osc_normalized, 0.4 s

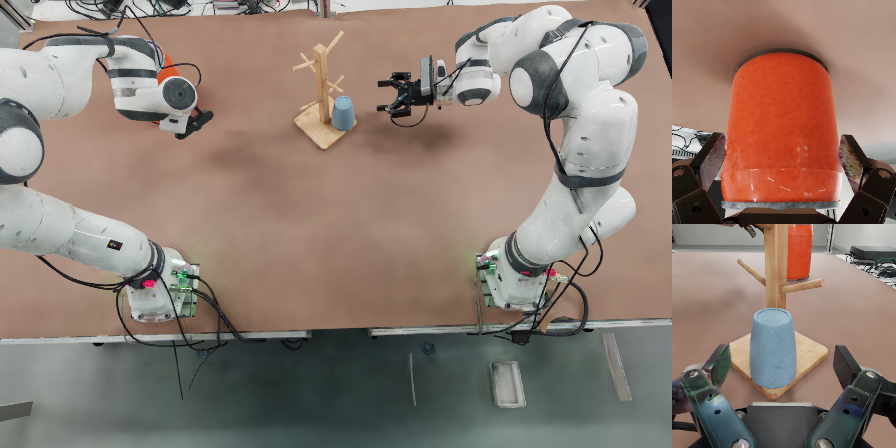R 506 -150 140, 10 98 -19, 100 -9 2, 84. L 486 483 166, 51 43 -75, -64 77 0, 83. Camera -248 -16 1137, 32 1 -95, -3 -100 -2

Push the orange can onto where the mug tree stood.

[0.001, 0.001, -0.006, -0.002, 0.000, 0.009, -0.99, 0.000, 0.000, 0.000, 0.000, 0.000, 0.000, -0.99]
